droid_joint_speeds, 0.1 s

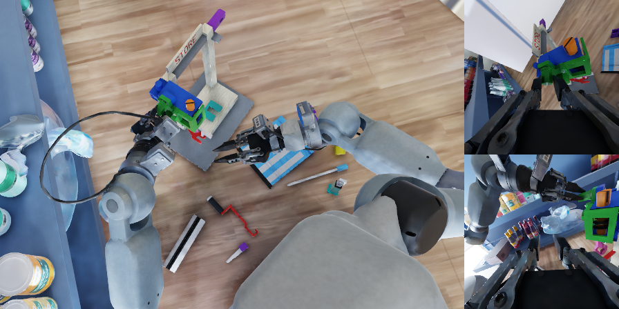R joints -98 52 42 115 43 -11 -49, 343 -143 399, 54 82 -17, 76 -56 -33, 29. L joints 39 -77 5 -108 38 33 58, 515 -121 425, 52 -64 -56, -80 -14 -58, 22. Camera 116 44 1433, 19 -20 -96, -72 -69 0

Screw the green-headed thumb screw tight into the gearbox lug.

[0.00, 0.00, 0.00, 0.00, 0.00, 0.00, 0.00, 0.71, 0.29, 0.14, 0.20, -0.14, 0.36, -0.37, -0.64, 1.00]
